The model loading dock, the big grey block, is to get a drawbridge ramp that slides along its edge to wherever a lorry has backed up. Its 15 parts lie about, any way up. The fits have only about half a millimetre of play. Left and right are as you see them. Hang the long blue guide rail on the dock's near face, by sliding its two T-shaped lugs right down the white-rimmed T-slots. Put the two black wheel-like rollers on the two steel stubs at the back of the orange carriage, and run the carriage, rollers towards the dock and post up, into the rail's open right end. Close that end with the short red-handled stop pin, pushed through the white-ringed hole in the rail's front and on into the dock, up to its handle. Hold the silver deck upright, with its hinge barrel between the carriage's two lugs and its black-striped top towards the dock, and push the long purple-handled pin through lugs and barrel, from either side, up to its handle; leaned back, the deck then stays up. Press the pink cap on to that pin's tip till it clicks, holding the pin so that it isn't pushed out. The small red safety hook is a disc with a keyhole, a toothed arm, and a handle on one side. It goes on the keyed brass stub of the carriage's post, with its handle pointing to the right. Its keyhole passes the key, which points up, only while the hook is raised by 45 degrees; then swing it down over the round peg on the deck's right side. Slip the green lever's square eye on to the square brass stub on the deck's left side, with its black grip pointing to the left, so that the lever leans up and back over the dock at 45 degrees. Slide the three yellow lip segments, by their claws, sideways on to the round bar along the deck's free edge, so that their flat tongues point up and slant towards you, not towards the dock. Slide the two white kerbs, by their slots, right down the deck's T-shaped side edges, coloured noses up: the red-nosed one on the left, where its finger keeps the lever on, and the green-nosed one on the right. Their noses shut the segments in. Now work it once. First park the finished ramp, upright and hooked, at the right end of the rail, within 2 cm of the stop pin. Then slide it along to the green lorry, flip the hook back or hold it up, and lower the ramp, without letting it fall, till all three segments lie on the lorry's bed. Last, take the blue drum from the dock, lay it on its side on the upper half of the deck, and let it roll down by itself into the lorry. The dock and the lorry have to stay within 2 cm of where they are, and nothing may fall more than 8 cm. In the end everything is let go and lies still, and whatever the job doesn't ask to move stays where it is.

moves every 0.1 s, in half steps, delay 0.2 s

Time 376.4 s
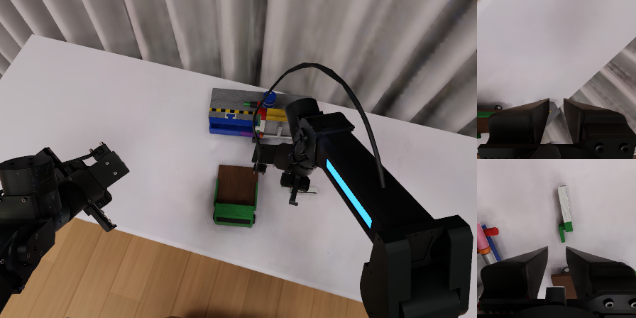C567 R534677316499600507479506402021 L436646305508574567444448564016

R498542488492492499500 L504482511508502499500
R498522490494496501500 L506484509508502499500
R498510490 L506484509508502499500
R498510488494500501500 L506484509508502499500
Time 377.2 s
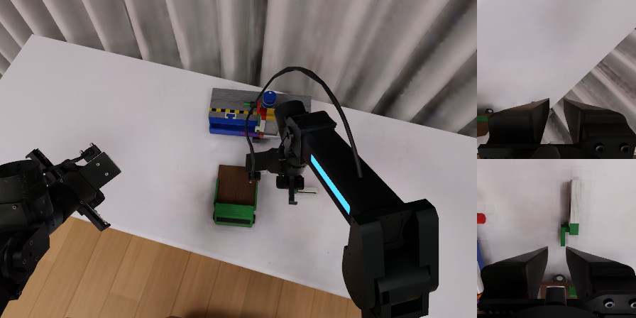C567 R532684317501600502494502400021 L434645306507570571443444561016

R497502494
hold
hold
hold
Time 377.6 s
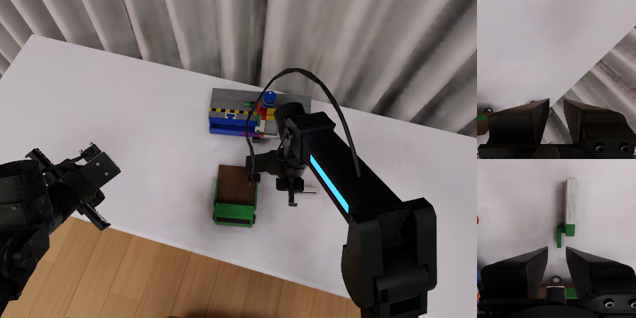C567 R532685315500600500494500400021 L434645306507570571443444561016

R500510498
R501520496
R502518498500502500500
R500516500
R500516502
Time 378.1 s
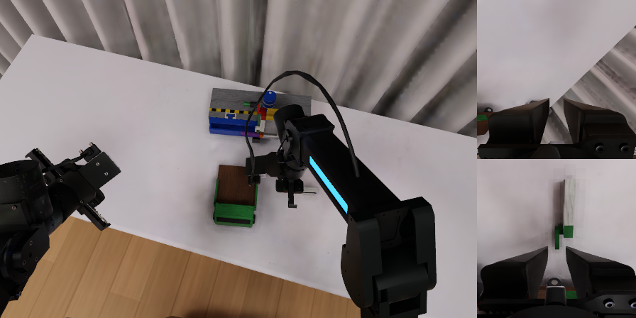C567 R532687315500600500494500400021 L434645306507570571443444560016

R500516502
R500514502
R500512502
R500512502
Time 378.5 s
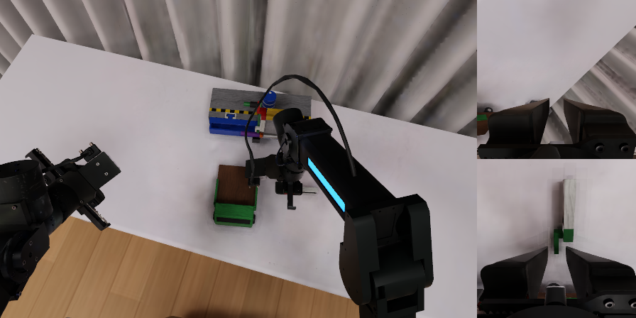C567 R532689315500600500494500400021 L434645306507570571443444560016

R500514502
R500508502500502500479
R500504500500502500479
R500502500500502500491
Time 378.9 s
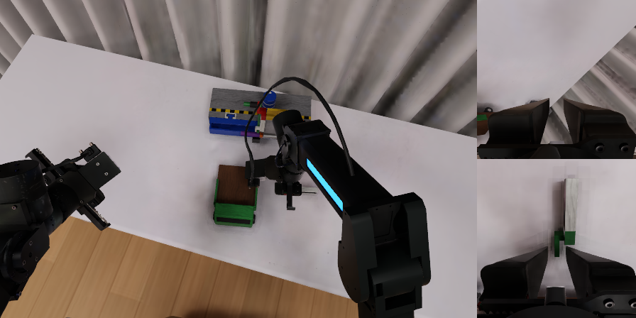C567 R532691315500600500494500400015 L434645306507570571443444560016

R500502500500502500495
R500502500500500500495
R500502500500500500495
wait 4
R500484500
R502468502
R521456504508508501495
R539450511519514503495
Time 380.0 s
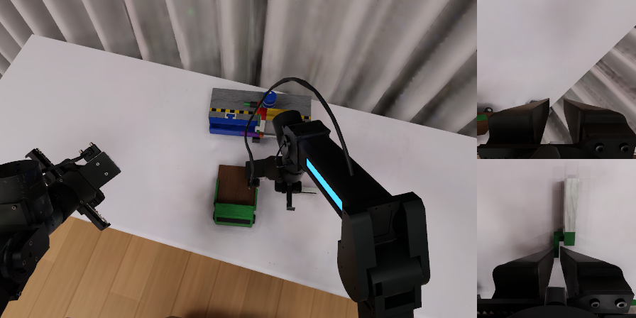C567 R532691314500600499494499400006 L434645306507570571443444560016

R569444524533530504495
R587442533544542506495
R584432547555552512495
R574426558562556515495
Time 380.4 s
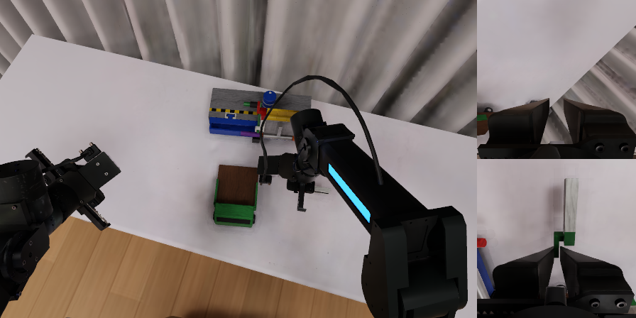C567 R540683315499599510482510402006 L434645306507570571443444560016

R554422561563556521495
R542420561564556527495
R530420564563554533495
R524418565563554535495
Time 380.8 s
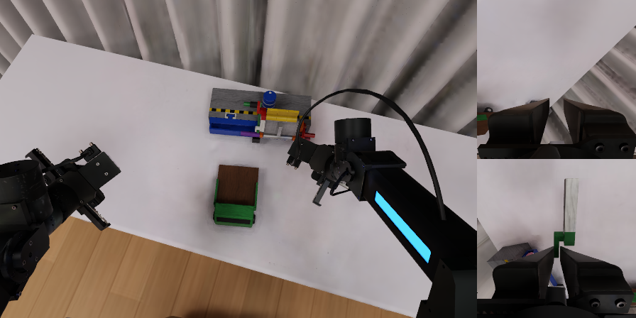C567 R553672322498590543449536422006 L434645306507570571443444560016

R520414565565550541495
R520412563565548543495
R512410563566546547495
R503408562566544549495
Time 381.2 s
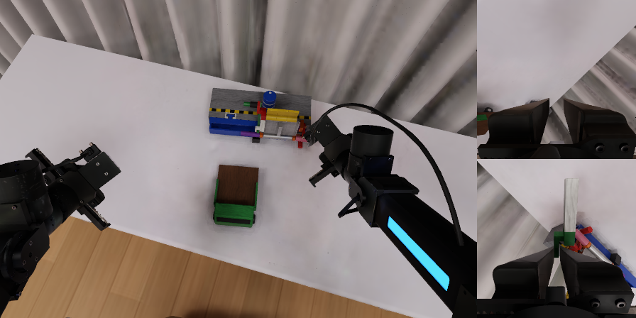C567 R556662331499569572420543458006 L434645306507570571443444560016

R485408564564540551495
R473414562563536553495
R458420557558528550495
R451422552555524547495
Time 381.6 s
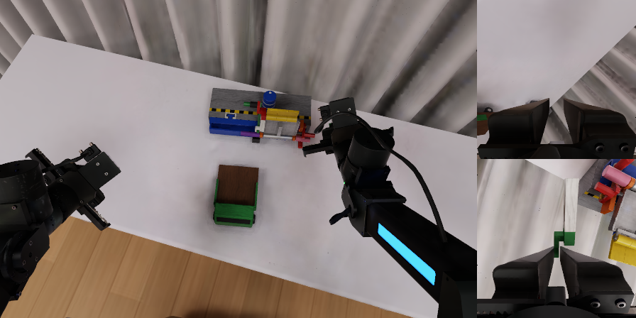C567 R555650342503540592404525493006 L434645306507570571443444560016

R458456534538518532495
R466488516524512518495
R489498506511508506495
R503488504509506502495
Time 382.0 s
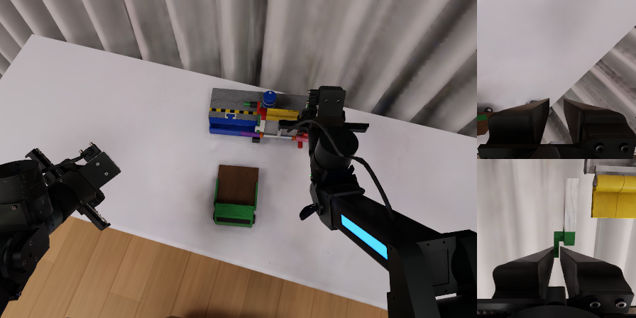C567 R544643350507517598400502506006 L434645306507570571443444560016

R502480502507504503495
R502480502507504503495
R503480504506504501495
R505480503506502501495
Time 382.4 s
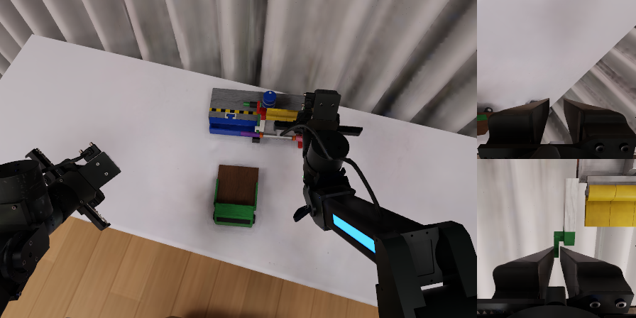C567 R543645350509515598400500509006 L434645306507570571443444560016

R502484502
R502490500
R502494500
hold
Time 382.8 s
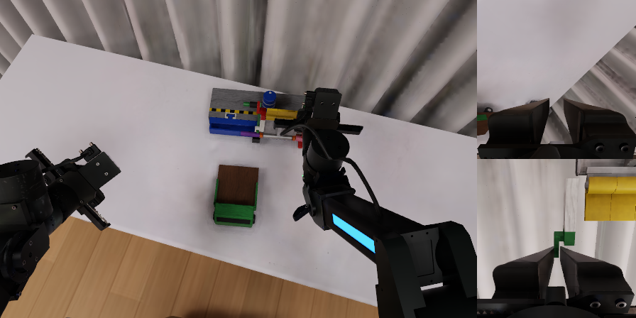C567 R543643350509513599400500509006 L434645306507570571443444560016

hold
hold
R496502499502500500495
R491504498504500499495
R491506498
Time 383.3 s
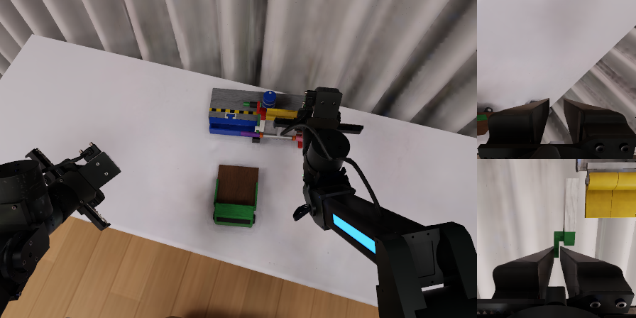C567 R543642350509512599400499509006 L434645306507570571443444560016

R495512497
R500510498
R500510500
R500510500
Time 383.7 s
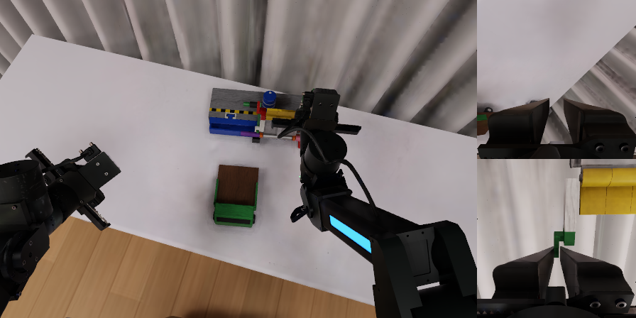C567 R542641350509510599400499509006 L434645306507570571443444560016

R500510500
R500506500
hold
hold
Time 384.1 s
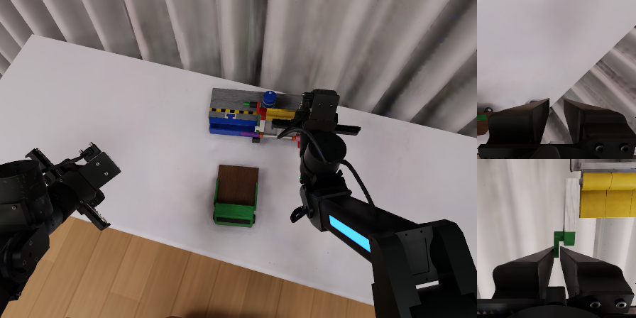C567 R542642350509511599400499509006 L434645306507570571443444560016

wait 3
R498502498
R498502498502500500495
R498504498
R500504498
R500504498
R500506500
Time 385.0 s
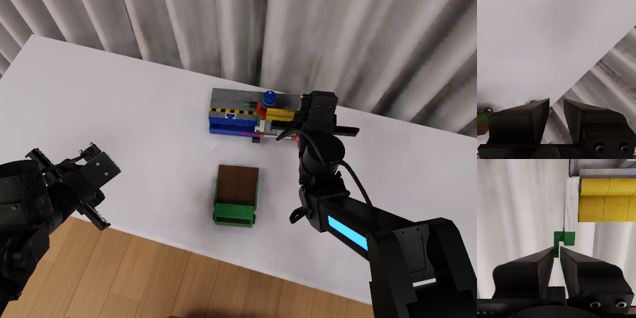C567 R542643350509510599400499509006 L434645306507570571443444560016

R500506500
R500506500
R500504500
R500506498
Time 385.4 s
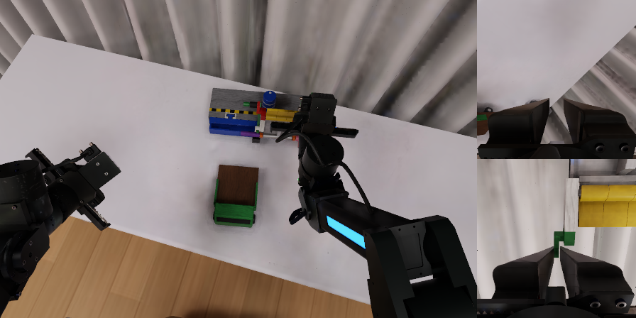C567 R542644350509510599400499509006 L434645306507570571443444560016

R500510498
R500512498
R500510498
R500508498
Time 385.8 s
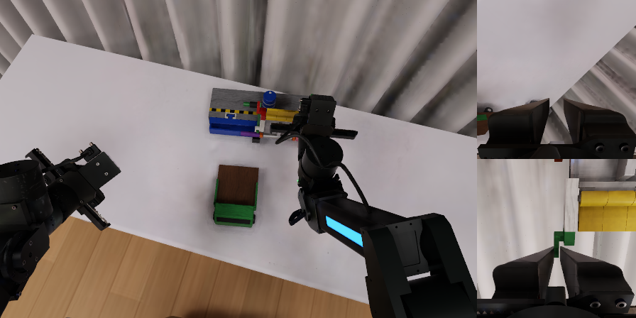C567 R542646350509510599400499509006 L434645306507570571443444560016

R500510498
R500510498
R500512500
R500512500
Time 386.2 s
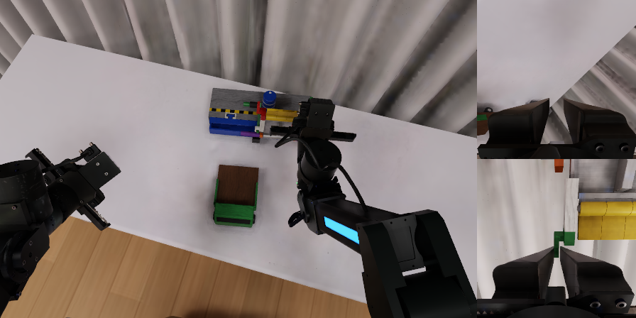C567 R542648349509510599400500509006 L434645306507570571443444560016

R500510498
R500508498
R500510498
R500512500
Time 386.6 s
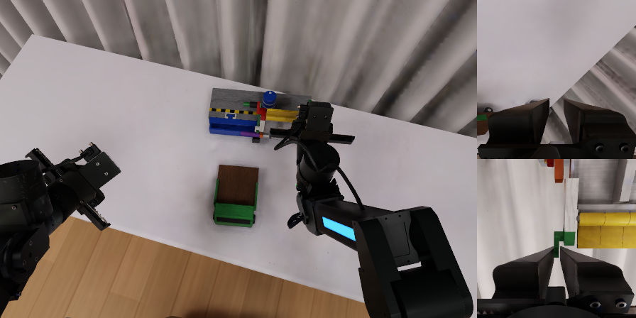C567 R542650349509510599400500509006 L434645306507570571443444560016

R500510500
R500512498
R500508498
R500506498
